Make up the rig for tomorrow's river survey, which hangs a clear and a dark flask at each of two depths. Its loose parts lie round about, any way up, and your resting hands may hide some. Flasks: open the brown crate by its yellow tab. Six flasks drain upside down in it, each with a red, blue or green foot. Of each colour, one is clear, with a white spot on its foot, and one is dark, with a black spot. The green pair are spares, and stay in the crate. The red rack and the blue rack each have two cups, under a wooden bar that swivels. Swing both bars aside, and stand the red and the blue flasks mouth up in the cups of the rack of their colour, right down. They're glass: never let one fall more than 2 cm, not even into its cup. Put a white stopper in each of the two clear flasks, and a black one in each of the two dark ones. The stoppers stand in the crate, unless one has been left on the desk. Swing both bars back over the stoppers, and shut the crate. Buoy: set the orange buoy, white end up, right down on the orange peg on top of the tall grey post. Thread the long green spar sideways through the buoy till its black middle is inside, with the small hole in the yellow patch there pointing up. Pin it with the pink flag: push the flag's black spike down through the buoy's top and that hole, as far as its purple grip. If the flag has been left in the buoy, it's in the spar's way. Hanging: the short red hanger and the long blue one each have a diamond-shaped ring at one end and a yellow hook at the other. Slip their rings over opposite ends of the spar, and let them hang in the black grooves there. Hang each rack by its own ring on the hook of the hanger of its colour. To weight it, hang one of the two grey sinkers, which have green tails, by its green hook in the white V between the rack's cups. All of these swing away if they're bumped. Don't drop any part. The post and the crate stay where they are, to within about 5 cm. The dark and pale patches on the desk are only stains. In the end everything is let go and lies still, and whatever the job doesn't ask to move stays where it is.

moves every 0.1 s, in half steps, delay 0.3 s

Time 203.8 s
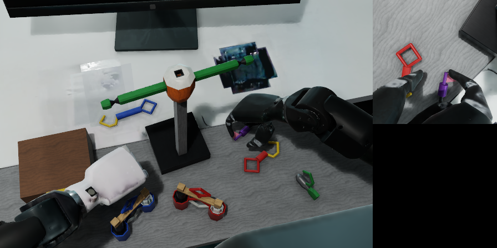C562 R529705349493599485421504562035e600660304 L471690318506597525585482549000e401643252

R512514523526510485500e481540484
R503530513513508497500
R506534499
R505518497e496518489
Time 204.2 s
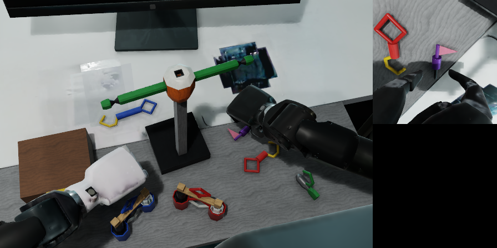C562 R531704357516597516428501569035e596660305 L471690318506597525585482549000e401643252

R500504498
hold
hold
hold
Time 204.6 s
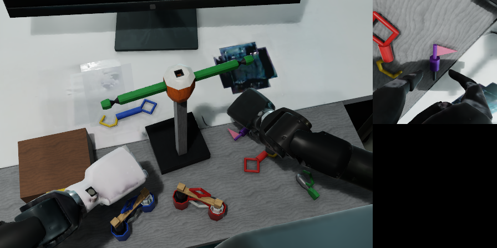C562 R532708358518597519430499571035e595665303 L471690318506597525585482549000e401643252

hold
R504512503500498498500
R505524503
R505528503e492532480
R504526503e489538475
R500528498
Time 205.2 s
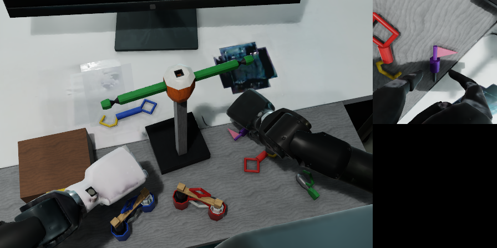C562 R532709358518597519430499571035e594666302 L471690318506597525585482549000e401643252

R503530496
R502518498
R502506500e496512491
R500502502502500500475e495510493
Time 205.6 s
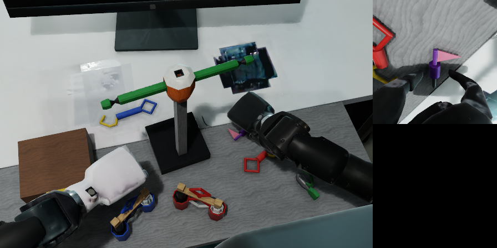C562 R533713359519596519429500571035e593671299 L471690318506597525585482549000e401643252

R498504500500500500475
R498504498500500500493
hold
hold
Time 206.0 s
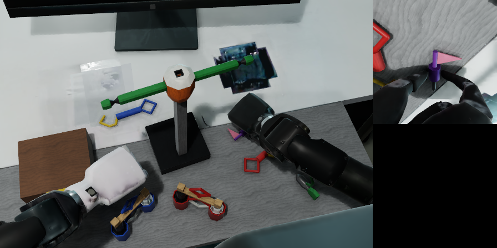C562 R533714359518596520429499571016e593672298 L471690318506597525585482549000e401643252

hold
R500490500
R502478502
R502464502
R499454504e497496504
R505420505495504505500e502484513
R509396504489510512500
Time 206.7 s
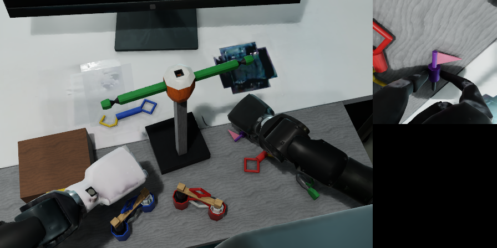C562 R533714358519596519429500571014e592672298 L471690318506597525585482549000e401643252

R513378497480510518500
R522368492473512523500
R524366484472508525500
R521366476476504528500
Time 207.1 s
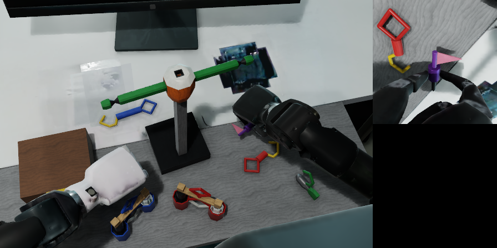C562 R534702356516598509432504573014e593669300 L471690318506597525585482549000e401643252

R522370464480496529500e571400521
R532370464485492525500
R528374465489490526500
R514378462490488531500e549438498
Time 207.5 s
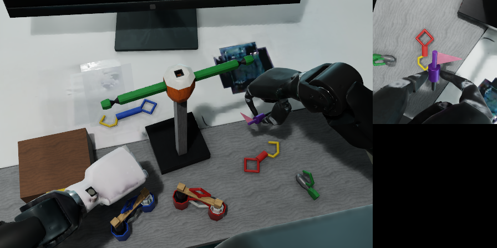C562 R536680348496599484432509573014e599657305 L471690318506597525585482549000e401643252

R489384475489488536500
R469388492486492540500
R444394507477498542500
R426402512473498542500e458460528
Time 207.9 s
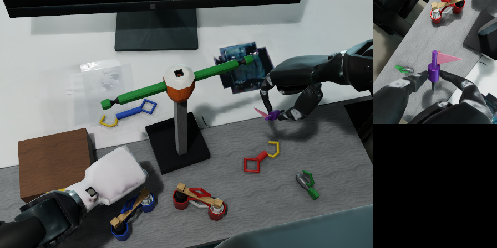C562 R538658339479593470425504566014e609645307 L471690318506597525585482549000e401643252

R415406517470496539500e449452532
R420412523469498531500
R412412521465498530500
R403414513463496531500
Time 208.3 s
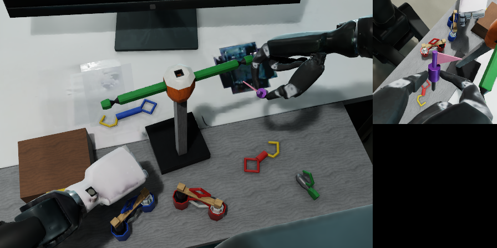C562 R528639339455576454423493564014e604640310 L471690318506597525585482549000e401643252

R396420508461494529500e414458523
R393426505460494527500e412454519
R407464506466496518500
R418492500471496514500
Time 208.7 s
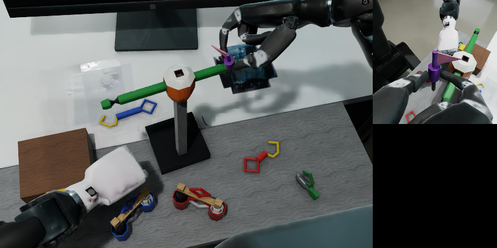C562 R513624343442551437424494565014e590634315 L471690318506597525585482549000e401643252

R448510496484496507500
R476514495493498503500e496494501
R496508497e516486501
R505514505
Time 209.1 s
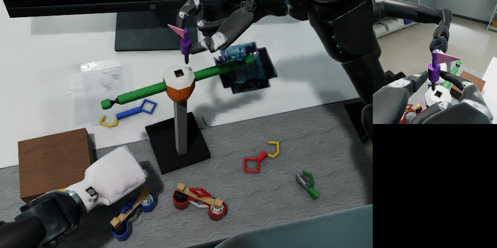C562 R497619344439529426423499564014e577630317 L471690318506597525585482549000e401643252

R505506503
R502504500
Re510486500
Re510484502
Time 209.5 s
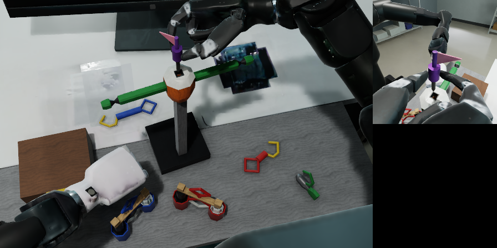C562 R495622344439526425423501564014e577631317 L471690318506597525585482549000e401643252

R504500503
R502490500
R502490500
R500494500
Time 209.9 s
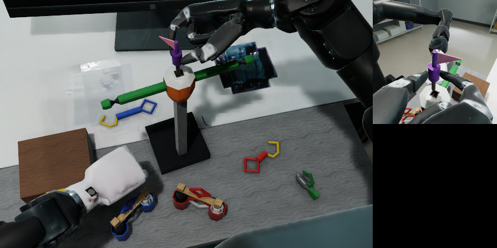C562 R495624344439526425423501564014e578630317 L471690318506597525585482549000e401643252

hold
hold
hold
hold
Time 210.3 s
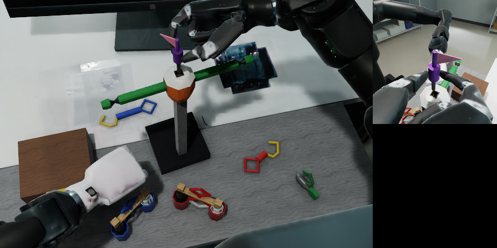C562 R495623344439526426423501564014e578630317 L471690318506597525585482549000e401643252

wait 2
R504502503506500501500
R505506503509500504500
R505506503507502504500
R504506503
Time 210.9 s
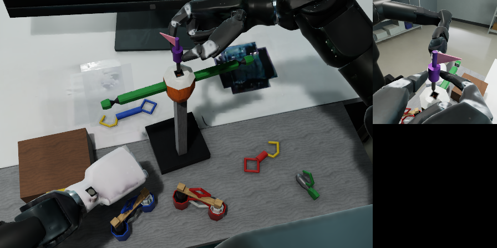C562 R495622344439526426423499564014e578629317 L471690318506597525585482549000e401643252

R502512502
R500512500
R500514500e508492500
R500514500e508490500
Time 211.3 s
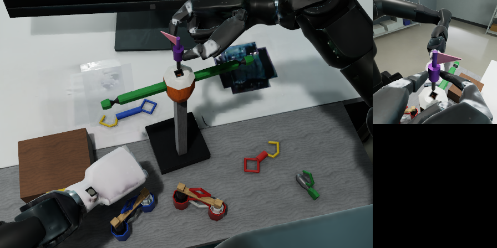C562 R495622344438528427423495563014e579630317 L471690318506597525585482549000e401643252

R502516502
R502510500
R500512500
R500516500
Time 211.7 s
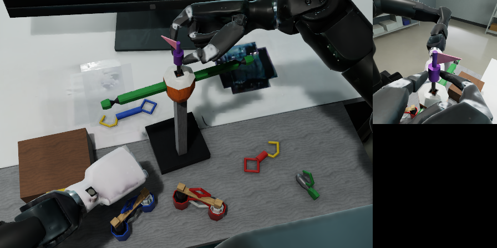C562 R495624345437528427423495564014e581630317 L471690318506597525585482549000e401643252

R500516500
R500520500e504496501
R500522500e504498499
R502522500
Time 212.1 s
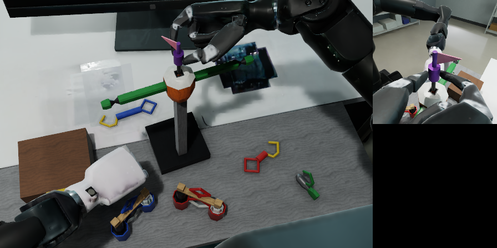C562 R495625345437529427423494564014e581630317 L471690318506597525585482549000e401643252

R502520500
R500520500
R500522500
R500522500
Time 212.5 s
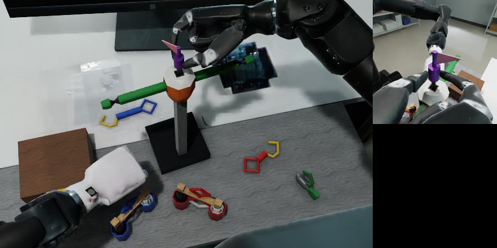C562 R495627344437528427423494564014e582630317 L471690318506597525585482549000e401643252

R500524500
R500522500
R500518500
R500512500
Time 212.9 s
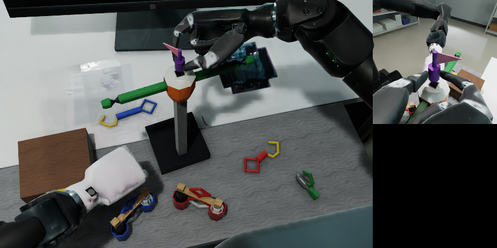C562 R496629345437528427423494564014e582631317 L471690318506597525585482549000e401643252

R498510500
R498508500
R500508500
R500506500
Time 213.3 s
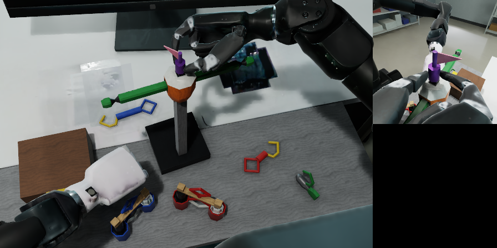C562 R496631345437528427423494564014e582632317 L471690318506597525585482549000e401643252

R500504500
hold
hold
hold
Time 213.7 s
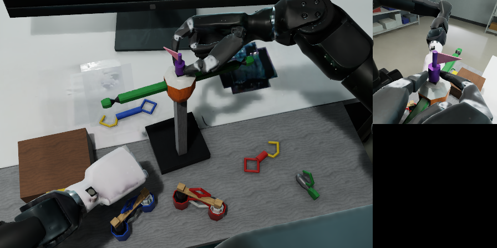C562 R496631345437528427423495564014e582632317 L471690318506597525585482549000e401643252

R500504500
R498508500
R498508500
R498506500
R500504500
R500504500
R500504500
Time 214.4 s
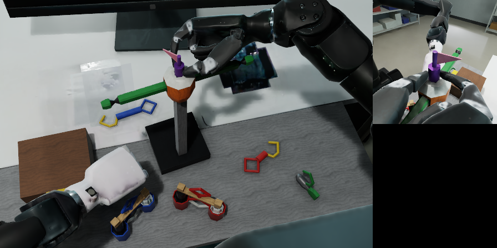C562 R495632345437528427423495564014e582633317 L471690318506597525585482549000e401643252

hold
hold
hold
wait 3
R500502500500498498538
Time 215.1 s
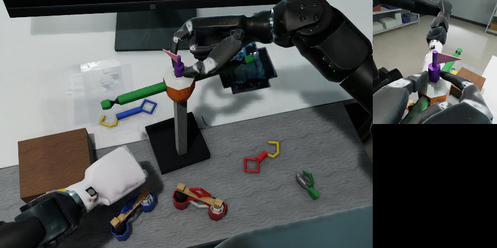C562 R495632344437528427423494564014e582633317 L471690318506597525585482549000e401643252

R500502500500498498538
R500498500498500500521
R500498498500500500505
hold
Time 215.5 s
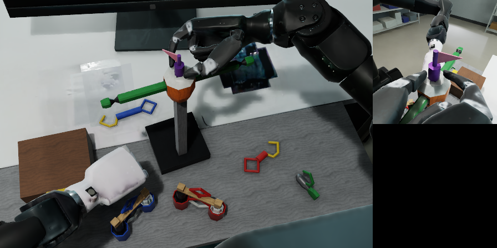C562 R495633345437529428423494564030e582633317 L471690318506597525585482549000e401643252

hold
hold
R512490513
R522484525
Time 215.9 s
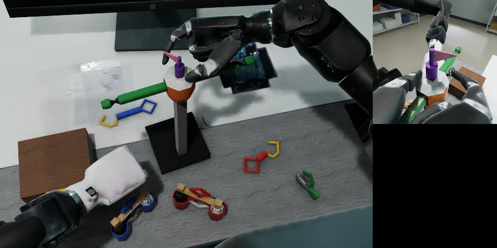C562 R495633345437529427423494564040e581633317 L471690318506597525585482549000e401643252

R545476538503500496500
R562470547505502495500
R593460535513504488488
R618460520516508481488
R631470506518508481495
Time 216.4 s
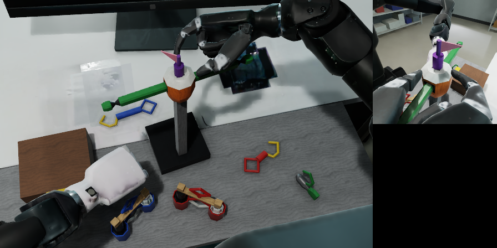C562 R501633349439529426422497563040e582631317 L471690318506597525585482549000e401643252

R630480502520510484500
R604500499518506491500
R580516500517504497500
R555540503512504500500e551510480
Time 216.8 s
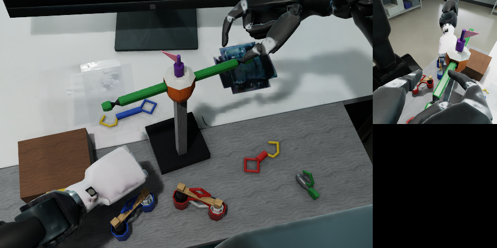C562 R521628351442543431424499565035e594623315 L471690318506597525585482549000e401643252

R538552504509502504500e538518483
R527562506508502502500
R519564506506504499500
R512564502504504499500
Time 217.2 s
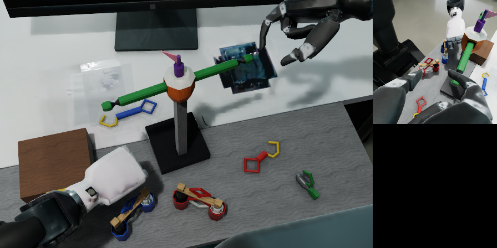C562 R534632351442552438425494566035e607623311 L471690318506597525585482549000e401643252

R510566500505504497500
R512578502506504493500
R514590501506506491500
R516610499507508485500
